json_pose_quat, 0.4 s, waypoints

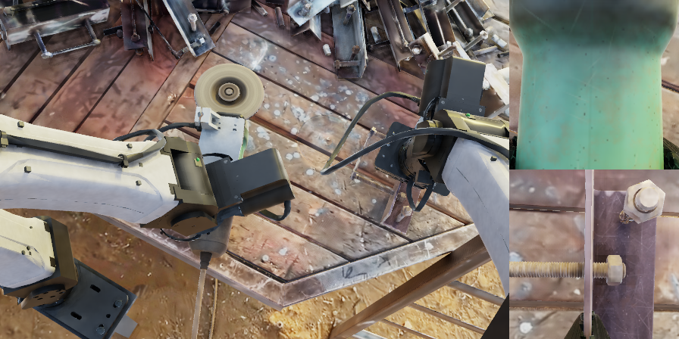R 389 -112 66, 37 -2 -93, 7 -100 5, 3. L 239 117 42, 53 16 -83, 38 -92 6, 60. Camera 0 0 701, 38 11 -92, 49 -87 10
{"right": {"position": [0.389, -0.112, 0.066], "rotation": [0.015, 0.982, 0.040, 0.186], "gripper": 0.003}, "left": {"position": [0.239, 0.117, 0.042], "rotation": [0.026, -0.937, -0.196, -0.287], "gripper": 0.060}}

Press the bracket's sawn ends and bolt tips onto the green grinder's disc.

{"right": {"position": [0.399, -0.099, 0.103], "rotation": [-0.017, 0.975, 0.052, 0.215], "gripper": 0.000}, "left": {"position": [0.248, 0.114, 0.073], "rotation": [-0.002, -0.933, -0.197, -0.302], "gripper": 0.020}}
